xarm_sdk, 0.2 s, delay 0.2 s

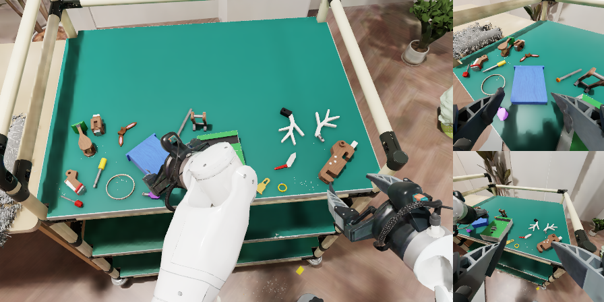R 428 -237 182, 82 26 -50, 30 -95 0, 86. L 561 101 59, 54 45 -71, 64 -77 0, 84. Camera 179 6 746, 51 -5 -86, -9 -100 1
right.set_servo_cartesian([427.9, -237.3, 181.6, 179.8, -59.7, 17.7])
right.set_gripper_position(850)
left.set_servo_cartesian([561.2, 100.9, 58.7, -179.7, -44.9, 39.7])
left.set_gripper_position(836)

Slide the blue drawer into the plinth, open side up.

right.set_servo_cartesian([427.8, -237.3, 181.7, 179.8, -59.7, 17.7])
left.set_servo_cartesian([567.3, 104.3, 55.4, -179.4, -45.0, 39.4])
left.set_gripper_position(848)
